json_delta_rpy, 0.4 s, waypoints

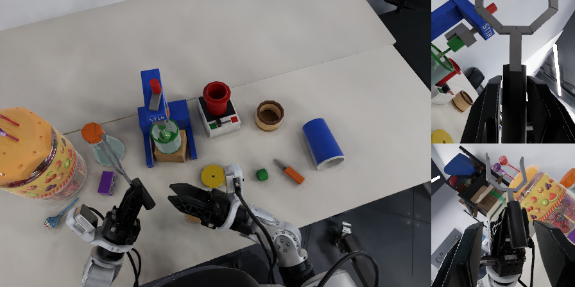R 230 4 172, 58 74 33, 61 -12 -79, 42. L 261 65 171, 60 -66 45, -65 -8 75, 19. Camera 90 -20 680, 37 -14 -92, -35 -94 0

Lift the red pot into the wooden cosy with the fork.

{"right": {"position": {"x": -0.1, "y": 0.1, "z": 0.2}, "grip": 0.51}, "left": {"position": {"x": 2.7, "y": -7.7, "z": 12.5}, "rotation": {"roll": -6.6, "pitch": 0.6, "yaw": 0.7}, "grip": 0.00}}
